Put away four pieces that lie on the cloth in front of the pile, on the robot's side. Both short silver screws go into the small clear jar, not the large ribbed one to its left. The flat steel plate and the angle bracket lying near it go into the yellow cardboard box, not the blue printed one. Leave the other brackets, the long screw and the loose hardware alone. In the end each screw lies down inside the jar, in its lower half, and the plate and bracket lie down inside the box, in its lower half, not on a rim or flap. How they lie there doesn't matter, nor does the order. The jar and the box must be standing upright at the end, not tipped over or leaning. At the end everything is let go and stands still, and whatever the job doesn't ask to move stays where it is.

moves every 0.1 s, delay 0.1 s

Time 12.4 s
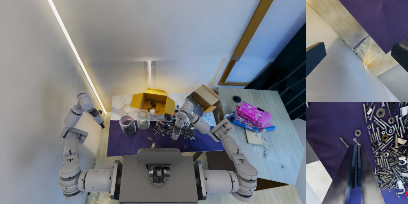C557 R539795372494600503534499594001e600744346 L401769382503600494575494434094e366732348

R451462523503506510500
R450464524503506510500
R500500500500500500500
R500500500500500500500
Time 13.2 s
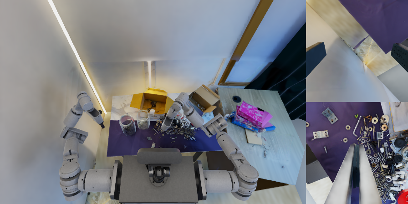C557 R520780381482598508542500591000e588735350 L401769382503600494575494434094e366732348

hold
R504506497500497499514
R508512494500495498512
R516523489500492496518
R522533485499488494511
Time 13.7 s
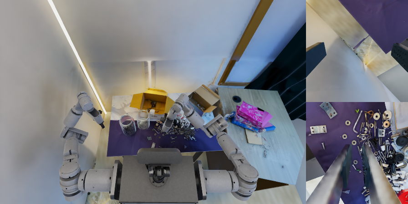C557 R523784379484598507537499593016e590737349 L401769382503600494575494434094e366732348

R527541482498486492500
R529544481499484492500
R527542485498485493500
R524539488497488494500
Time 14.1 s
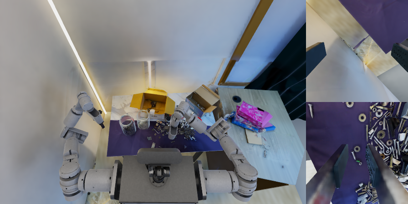C557 R534802372494600503514498599024e597744346 L401769382503600494575494434094e366732348

R517528494498492496500
R511518498499495497500
R505509499500497499500
R500502500
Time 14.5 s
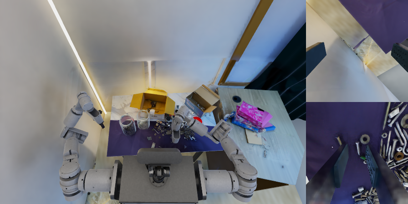C557 R540812369499600500503500600024e601748344 L401769382503600494575494434094e366732348

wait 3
R501501500
R501502500
R501502500
R502502500
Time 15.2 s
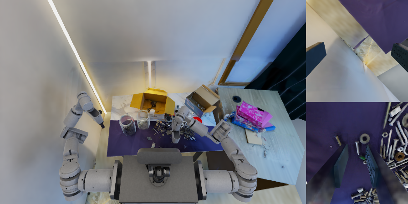C557 R540813369499600500502500600024e602748344 L401769382503600494575494434094e366732348

R502502500
R501502501
hold
R501502500
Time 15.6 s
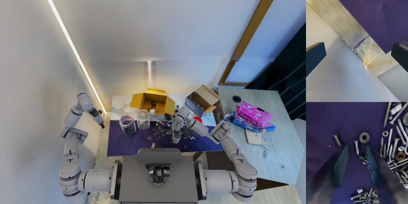C557 R541814369499600500502500600024e602749344 L401769382503600494575494434094e366732348

R501503500
R501503500
R501502500
R501502500
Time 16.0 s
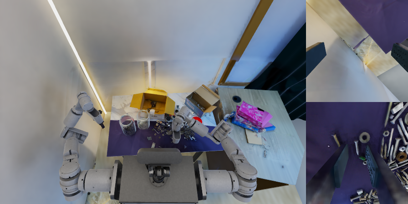C557 R541814369499600500502500600024e602749343 L401769382503600494575494434094e366732348

R501502500
R501503500
R500503500
R500502500
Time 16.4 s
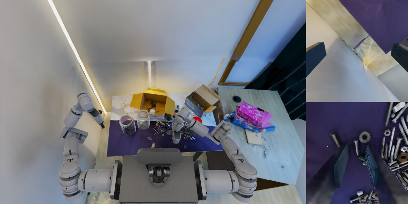C557 R541815369499600500502500600024e603749343 L401769382503600494575494434094e366732348

hold
R500502500
R500502500
R500502500
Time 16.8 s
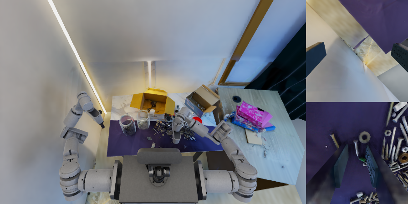C557 R541816369499600500502500600024e603750343 L401769382503600494575494434094e366732348

R500502500
R500502500
R501502500
R501502500
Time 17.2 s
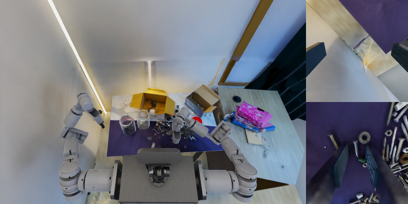C557 R541817369499600500502500600024e603750343 L401769382503600494575494434094e366732348

R500502500
R500500500
R500500500
R500500500
R501499500
hold
R500500500500500500495
R499500500500500500495
R499500500500500500495
R499500500500500500495
R500500500500500500495
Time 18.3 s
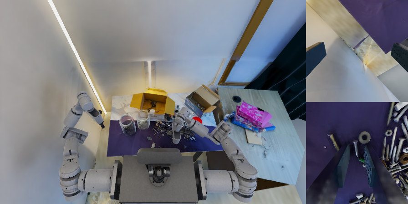C557 R541817369499600500502500600019e603750343 L401769382503600494575494434094e366732348

R500500500500500500495
R500500500500500500495
R500500500500500500495
R500500500500500500495
